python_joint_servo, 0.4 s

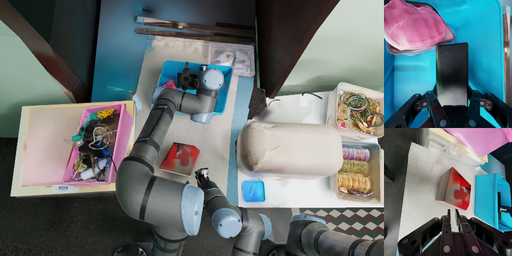R joints -15 -82 -140 -24 66 -25, 344 41 142, 49 25 -83, 86 2 51, 15. L joints -104 -132 -79 -41 101 -99, 756 36 60, 34 12 -93, 94 -9 33, 68. Camera 273 63 1207, 23 0 -97, 1 -100 0
right.servo_j([-0.261, -1.434, -2.448, -0.414, 1.147, -0.445])
right.gripper.move(0.015)
left.servo_j([-1.816, -2.311, -1.372, -0.713, 1.769, -1.721])
left.gripper.move(0.068)

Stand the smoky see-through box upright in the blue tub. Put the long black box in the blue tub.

left.servo_j([-1.815, -2.309, -1.373, -0.713, 1.769, -1.720])
left.gripper.move(0.083)
